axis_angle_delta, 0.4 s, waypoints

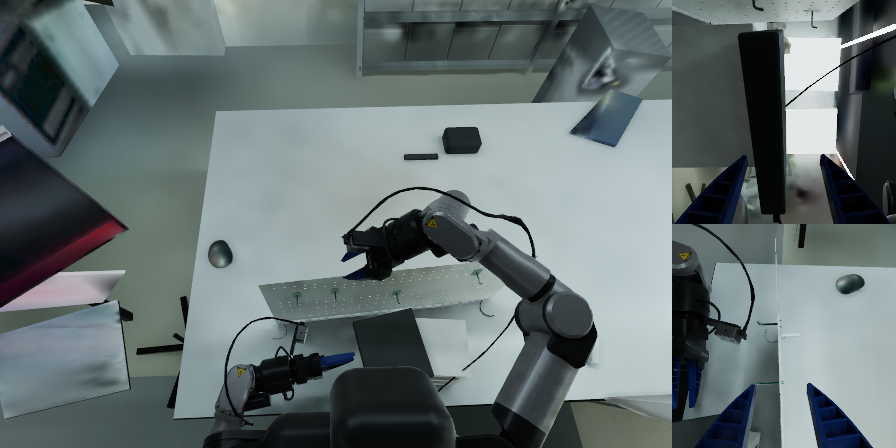R 408 -2 421, -5 67 -74, 100 7 -1, 40. L 232 -3 229, 19 -98 0, 0 0 100, 56. Camera 55 44 1303, 47 -2 -88, -3 -100 1

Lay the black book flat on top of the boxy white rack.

done
